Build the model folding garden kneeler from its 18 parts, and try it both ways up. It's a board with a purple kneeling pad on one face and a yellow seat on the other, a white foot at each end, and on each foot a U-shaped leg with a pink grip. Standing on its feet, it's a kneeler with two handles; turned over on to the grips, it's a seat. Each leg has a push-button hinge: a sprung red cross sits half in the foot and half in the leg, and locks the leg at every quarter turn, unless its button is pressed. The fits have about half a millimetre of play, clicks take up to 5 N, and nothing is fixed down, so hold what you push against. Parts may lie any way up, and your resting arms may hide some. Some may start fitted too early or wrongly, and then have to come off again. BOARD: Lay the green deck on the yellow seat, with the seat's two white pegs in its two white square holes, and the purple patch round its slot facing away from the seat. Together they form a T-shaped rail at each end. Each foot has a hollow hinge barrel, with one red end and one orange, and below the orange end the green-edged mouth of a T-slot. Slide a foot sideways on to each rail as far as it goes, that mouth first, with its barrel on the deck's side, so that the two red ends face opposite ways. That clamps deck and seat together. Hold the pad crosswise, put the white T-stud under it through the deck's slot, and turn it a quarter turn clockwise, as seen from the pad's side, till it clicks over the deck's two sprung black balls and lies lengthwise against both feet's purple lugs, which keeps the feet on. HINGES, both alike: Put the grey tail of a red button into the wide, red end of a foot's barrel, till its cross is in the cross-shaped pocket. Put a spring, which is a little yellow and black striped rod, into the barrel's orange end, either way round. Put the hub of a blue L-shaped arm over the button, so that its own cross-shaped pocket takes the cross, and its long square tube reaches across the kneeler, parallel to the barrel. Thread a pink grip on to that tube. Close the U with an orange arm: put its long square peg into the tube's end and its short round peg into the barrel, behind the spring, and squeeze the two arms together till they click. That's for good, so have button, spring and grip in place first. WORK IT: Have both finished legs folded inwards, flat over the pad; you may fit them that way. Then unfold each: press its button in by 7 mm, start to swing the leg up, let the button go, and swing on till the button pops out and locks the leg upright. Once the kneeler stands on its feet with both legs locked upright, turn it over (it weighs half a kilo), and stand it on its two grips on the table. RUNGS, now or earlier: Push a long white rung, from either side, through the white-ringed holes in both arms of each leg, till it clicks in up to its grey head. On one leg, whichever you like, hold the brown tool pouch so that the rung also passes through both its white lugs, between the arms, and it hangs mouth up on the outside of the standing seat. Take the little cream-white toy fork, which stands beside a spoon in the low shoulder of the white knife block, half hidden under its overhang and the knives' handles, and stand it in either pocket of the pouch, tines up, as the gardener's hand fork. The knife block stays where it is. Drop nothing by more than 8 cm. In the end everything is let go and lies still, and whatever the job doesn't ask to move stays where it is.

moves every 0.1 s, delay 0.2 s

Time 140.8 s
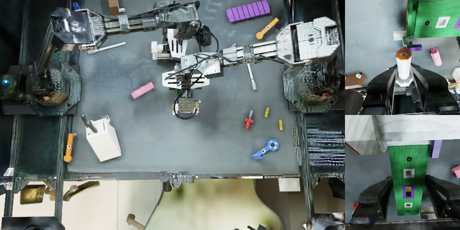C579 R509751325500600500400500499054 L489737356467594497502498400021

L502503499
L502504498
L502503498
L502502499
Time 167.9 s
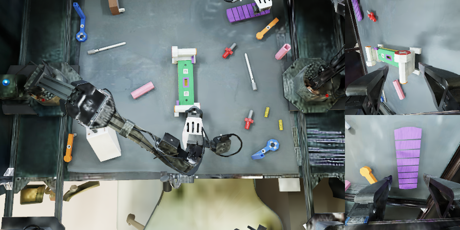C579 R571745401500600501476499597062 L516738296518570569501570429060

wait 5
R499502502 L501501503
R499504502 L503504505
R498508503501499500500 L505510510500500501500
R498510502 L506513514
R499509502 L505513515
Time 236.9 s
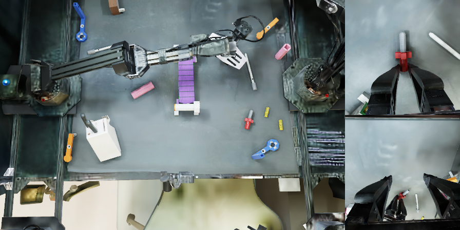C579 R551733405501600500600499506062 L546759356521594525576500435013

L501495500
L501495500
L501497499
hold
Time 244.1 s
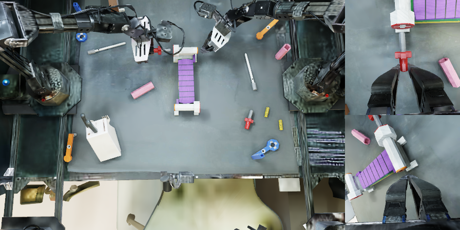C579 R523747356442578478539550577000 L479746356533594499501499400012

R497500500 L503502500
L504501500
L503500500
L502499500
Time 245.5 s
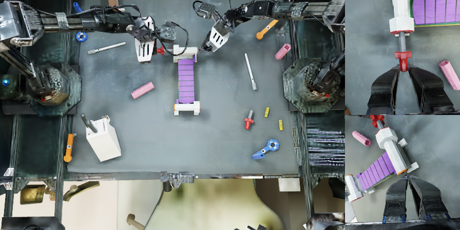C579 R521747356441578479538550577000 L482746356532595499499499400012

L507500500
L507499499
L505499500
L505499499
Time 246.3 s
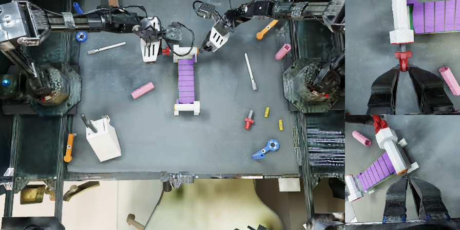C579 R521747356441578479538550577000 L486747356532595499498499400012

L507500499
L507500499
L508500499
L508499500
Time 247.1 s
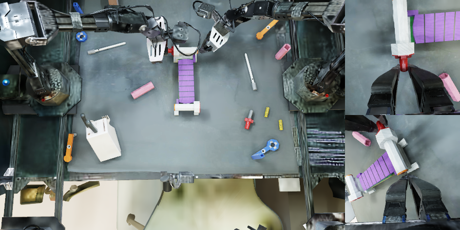C579 R521747356441578479538550577000 L491747357532595499498499400012

L505500499
L503500500
hold
hold
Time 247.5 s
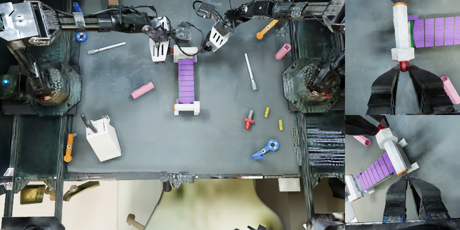C579 R521747356441578479538550577000 L493747357532595499498499400012

hold
L501499500500499500514
L501500499500499500511
L500499499500499500508
hold
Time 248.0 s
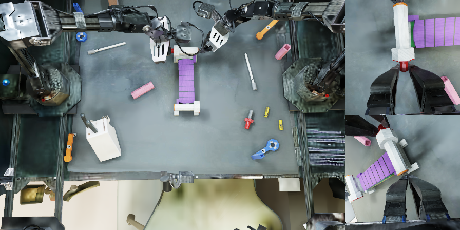C579 R521747356441578479538550577000 L494747357532595499499499400018

hold
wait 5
L499495501
L497492500
L495483501
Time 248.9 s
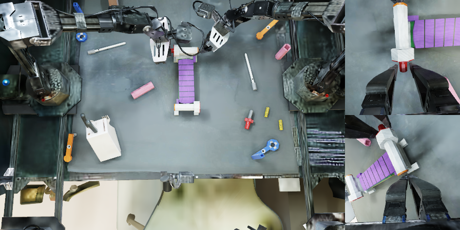C579 R521747356441578479538550577000 L494747356532595499499499400023

L493476501
R506500499 L494477502
R511500499 L497481502
R520497489501501498535 L499489502
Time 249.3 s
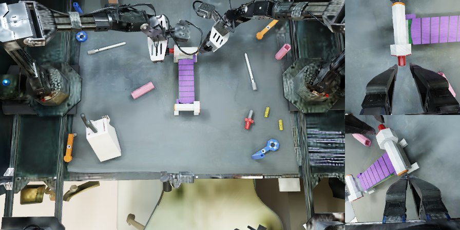C579 R521747356441578479539550577000 L491742356531595499499499400023

R527494480502503497535 L500493503
R520495484502503497526 L501495503
R516496476502502496507 L501496503
R516495470501504495500 L501496504
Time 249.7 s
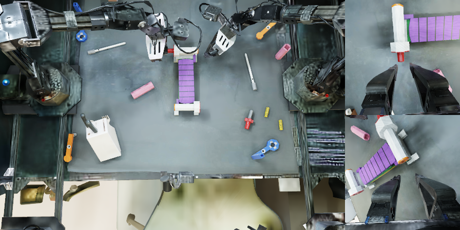C579 R527745353443579481541549577031 L491739355531595499499499400023

R517493462502504495500 L501496503
R513495472503502496500 L501497503
R513496473503501496500 L501498502
R515496471503503495500 L501498502
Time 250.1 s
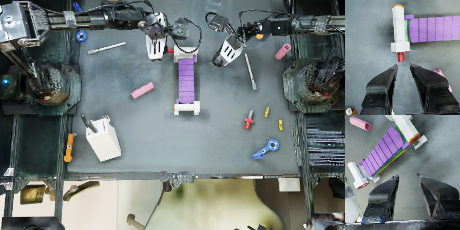C579 R532743342446583484548546575035 L491739356532595499499499400023

R518495464503503494500
R513497472504501495500
R514497474504501495500
R516497471503502494500
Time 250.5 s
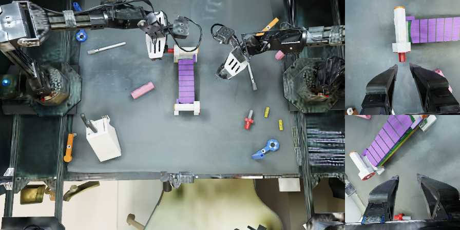C579 R537740332451586489555541573035 L491738356532595499499499400023

R518496464503502494500
R514498473504500495500
R514498475504500495500
R515497473503503494500
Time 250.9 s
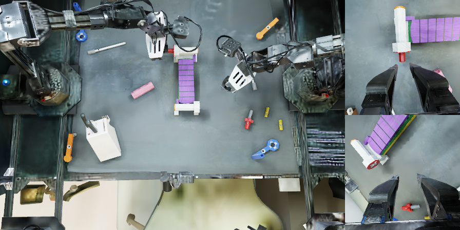C579 R542738321456589493561536570035 L491738356532595499499499400023

R515494465503503494500
R510494473504501496500
R508492474504501497500
R510491471503502496500
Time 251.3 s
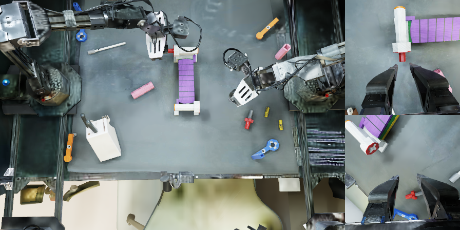C579 R548737311462593497567529568035 L491738356532595499499499400023

R512491465503502495500
R509494473503501496500
R509495473503502495500
R510494470503504495500
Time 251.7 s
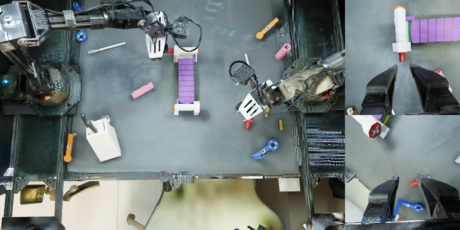C579 R553734300467594501571524566035 L491738356532595499499499400023

R513494465504504494500
R509495473503502496500
R509495473503502495500
R509494471503504495500
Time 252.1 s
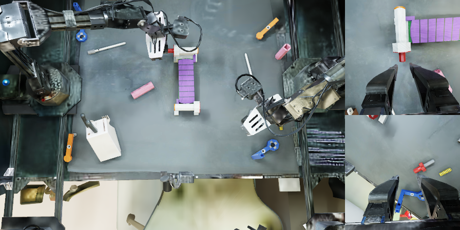C579 R558732290473596505576518563035 L491738356532595499499499400023

R513493464504504494500
R509495473503502496500
R510495472503502495500
R510495470502504495500
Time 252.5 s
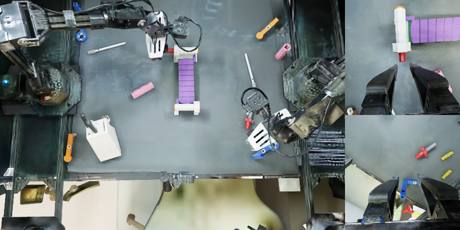C579 R562729279479597509579512560035 L491738356532595499499499400023

R511494468503503495500
R510495472503503496500
R507498478502503496500
R505502482502502497500
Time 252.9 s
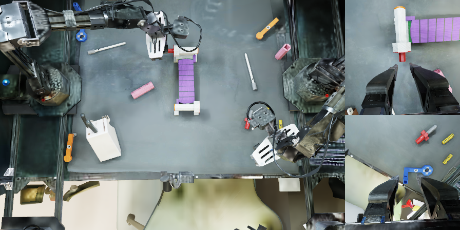C579 R566727269485598512582506556035 L491738356532595499499499400023

R504504485502502498500
R503503487502501498500
R502502490
R501502492501501499500
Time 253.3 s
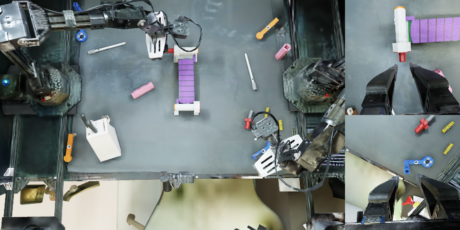C579 R569727263490599514584501554035 L491738356532595499499499400023

R500503495
R499506498
R497507499
R498508501
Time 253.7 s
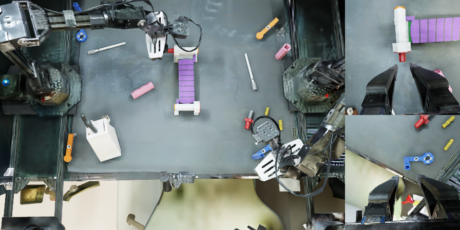C579 R570728261491599514585500553035 L491738356532595499499499400023

R498508502
R499507503
R499506503
R500505503
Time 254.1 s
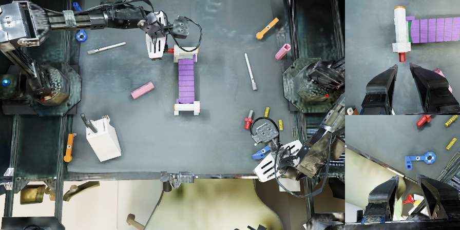C579 R570729260491599513584501554035 L491738356532595499499499400023

R499505504
R499503503
R499502502
R500502501
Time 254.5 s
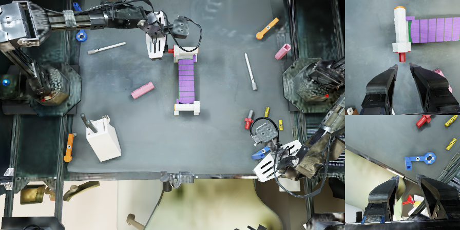C579 R570730261491599514585500553035 L491738356532595499499499400023

hold
hold
hold
hold
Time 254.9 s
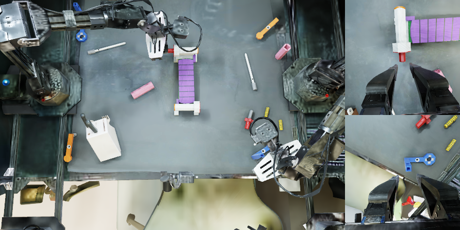C579 R570730261491598515585500553035 L491738356532595499499499400023

R500504500
R501508501
R501515503502500500500
R502518504
R502515503
R501513501
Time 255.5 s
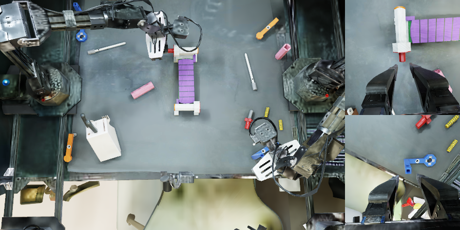C579 R570734262491598516585499553035 L491738356532595499499499400023

R501511501
R501510501
R500508501
R500507501
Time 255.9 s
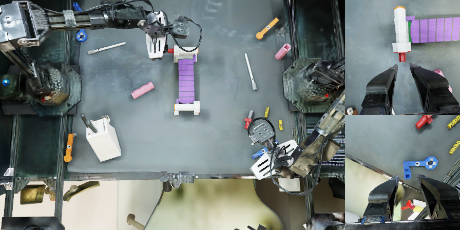C579 R570738263491598516585499553035 L491738356532595499499499400023

R500506501
R499507501
R499506501
R499505501
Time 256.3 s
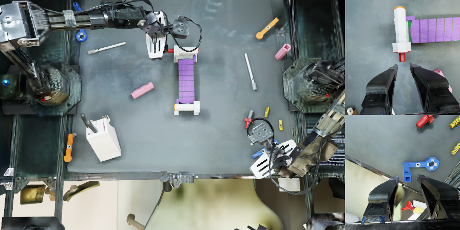C579 R570741263491598516584499554035 L491738356532595499499499400023

R500503501
hold
hold
R499500501501500499465
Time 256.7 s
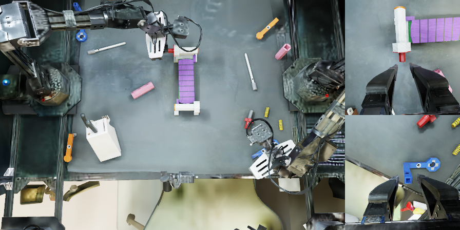C579 R570742263491598516584499554035 L491738356532595499499499400023

R500500501501500499465
R499499501500500500479
R499499500500500500488
R499499500500500500488
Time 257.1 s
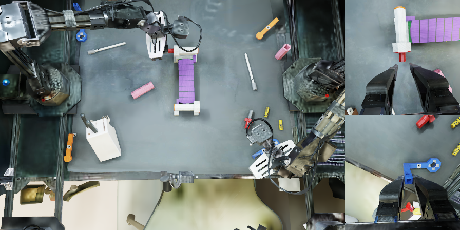C579 R570743263491598517584498554013 L491738356532595499499499400023

R499499500500500500488
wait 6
R500494499 L500497498498498502512
R500489500 L501494495495496503512
R496480503501500503490 L502489489491491506507
R492472505503499506490 L503487485488488508500
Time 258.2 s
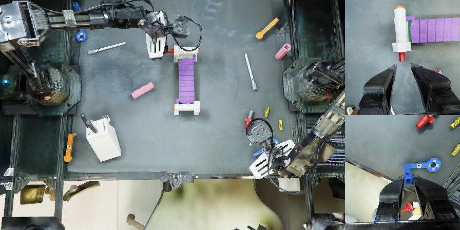C579 R570742263491598518584498554013 L491737356531595498501498400030

R483470512506497511490 L503487482486487510500
R476472517509496515490 L503486481485487510500
R471474520509496517490 L503486481486487510500
R470476521509496517490 L503487482487488509500
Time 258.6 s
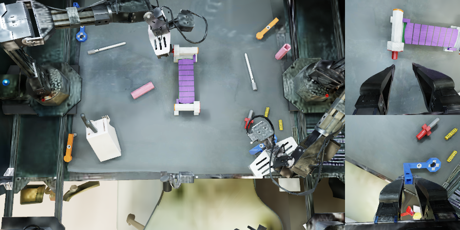C579 R566735267484596524583500555013 L492732351525596489517484403034

R475481517507497514490 L502491486490491508500
R474483519507497512490 L501492486490492507500
R471483523508497512490 L502491486490491507500
R470484525508498512490 L502490487490492507500
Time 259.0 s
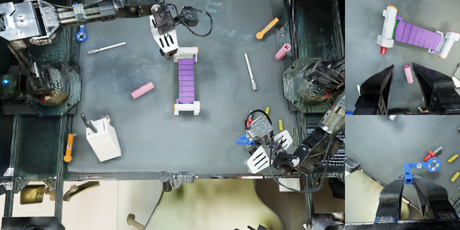C579 R556728273466589532579509560013 L493727346518596478533473410034

R470485527508498513490 L502490487490491507500
R469486527508497513490 L502490487490491507500
R469486527508497512490 L502490488490491507500
R469486528509497512490 L502490488490491507500
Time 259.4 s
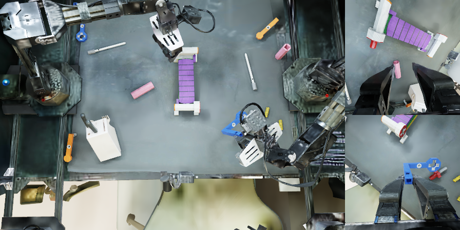C579 R545723280453580538576514563013 L494723342515594469546466418034

R468487528509496513490 L502489488489490507500
R470487526509496512490 L502490489489491507500
R469488526509496513490 L503489488489490507500
R468488527509496514490 L502488487489490508500
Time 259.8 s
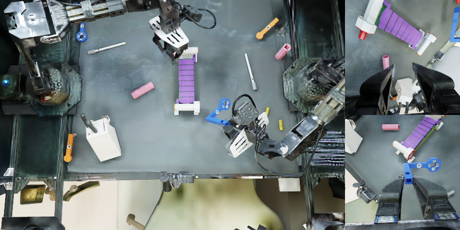C579 R533719288441568543571518568013 L495719337512591459558460429034

R472491524508497512490 L502490488490491507500
R473493524509497512490 L502489488489491507500
R476496521510497512490 L502489488489491507500
R478499518509496510490 L502489489490491506500
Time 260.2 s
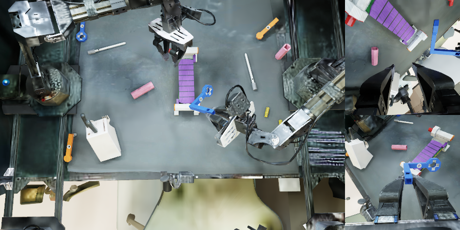C579 R522714296430554546565523572013 L497714333511586450569457442034

R486500512507497506490 L501494493494495504500
R489501510506498506490 L501498493495497503500
R490502509506498507490 L501501493496497503500
R490503510506498506490 L501502492496497503500
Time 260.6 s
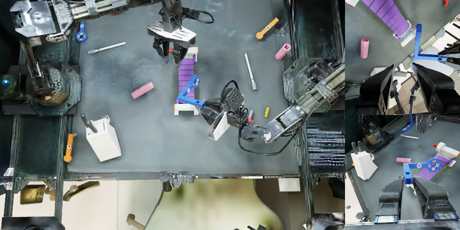C579 R515712301423542548560524576013 L497711330511582443577457453034

R491503510506498505490 L501503492496498502500
R493503508505498504490 L500504492496498502500
R496503507504499503490 L499505492497499503500
R497503505503499503490 L498506492498499503500
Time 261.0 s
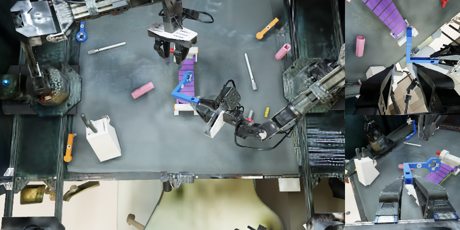C579 R511712304419533548557525579013 L498710329513580441579456457034

R498504505503499503490 L498508491498500502500
R497504506504499503490 L498509491
R497504505504499502490 L498508490
R499503504503499501490 L497507491
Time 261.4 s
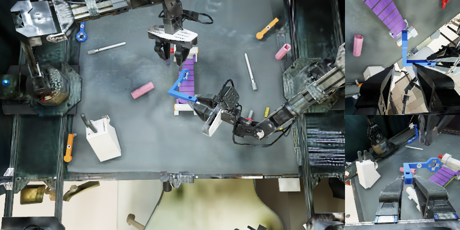C579 R509712305417528548554525580013 L499711328514579441580456460034

R501503503 L497505493
R502503502 L498503494
R502503503 L497503494
R502503502 L497503494498502502500
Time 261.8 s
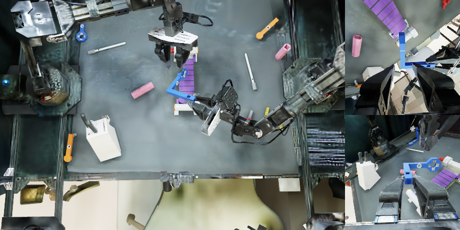C579 R508712305416526548553524581013 L499713327514579441581456460034

R502503502 L497503495
R502502501 L498503496
L498502497
L499502498
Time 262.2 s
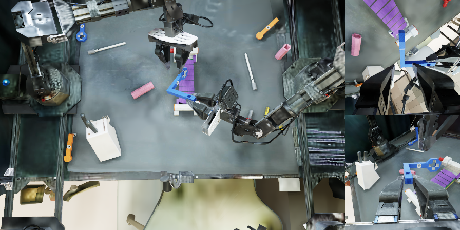C579 R508713306416525548553524581013 L499713326513579440581457460034

hold
hold
hold
hold
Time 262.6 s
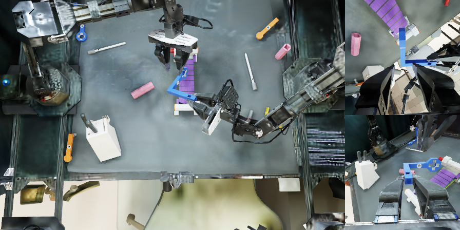C579 R509713306416526548553523581013 L499713326512578439581457460034

hold
L500503498
L500506496
L502511491500500499500
L503513489
L502511490
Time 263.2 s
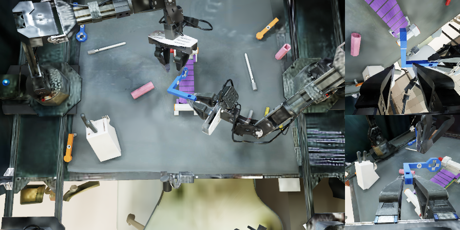C579 R509713306416525548553523581013 L498715325511578439581457460034

L502509492
L502508494
L502508494
L501506495
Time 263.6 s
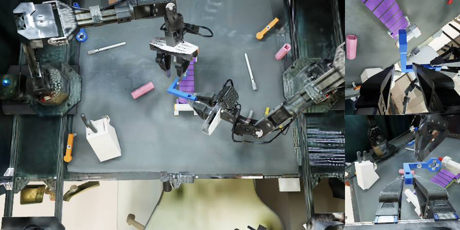C579 R509713306416525548553523581013 L499719321512578439580456459034

L501506496
L501506496
L502505495
L501504496
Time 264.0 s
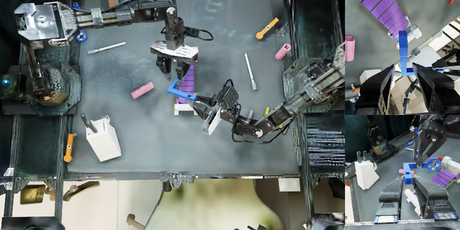C579 R509713306416525548553523581013 L499721320512578439580456460034

L501502498
hold
hold
L501500500499500499466
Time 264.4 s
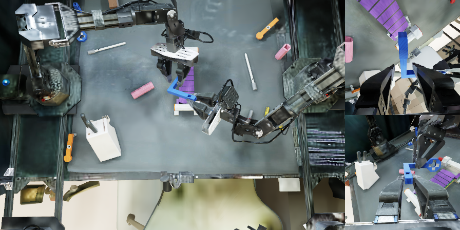C579 R509713306416525548553523581013 L500722319512578439580456459034

L501500500499500499466
L500501501500500500480
L500500501500499500490
L500500501500499500490
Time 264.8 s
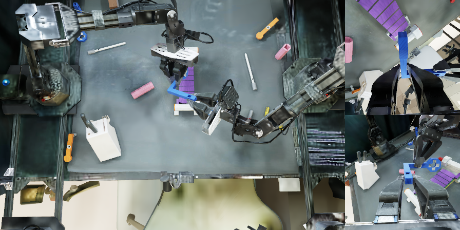C579 R509713306416525548553524581013 L500722318512578438580456459011

L501499501500499500490
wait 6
R499499500500500500514
R499500501500500500512
R499500501500500500509
hold
hold
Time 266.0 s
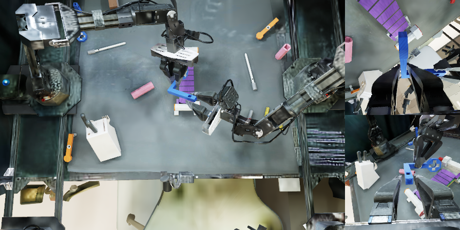C579 R509713306416525548553523581023 L500722318512578438580456460011

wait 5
R506498496
R511496494
R520492487
R528491482
R526486490502493496500
